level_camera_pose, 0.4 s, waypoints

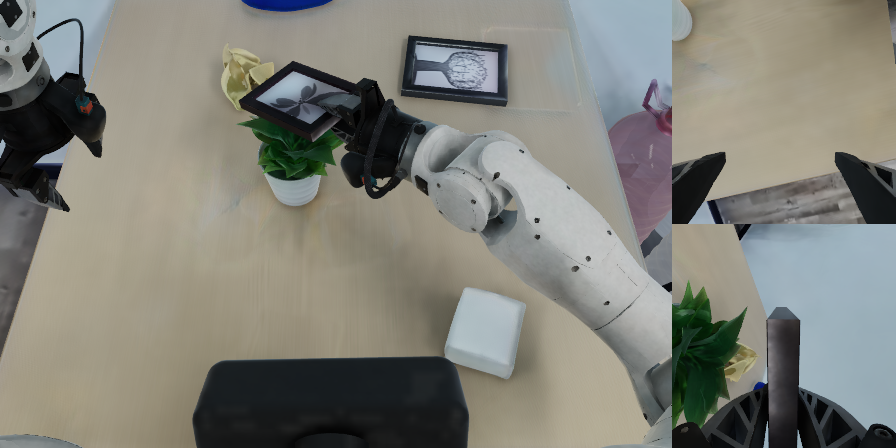R -16 591 550, -71 26 66, -19 -96 19, 14. L -320 556 415, 1 100 1, -27 1 -96, 79. Camera 847, -1 85 53, 100 1 0
R496648388429526566481404519014 L420639354501600501473501404079

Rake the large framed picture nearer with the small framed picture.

R518658417458541581476409534000
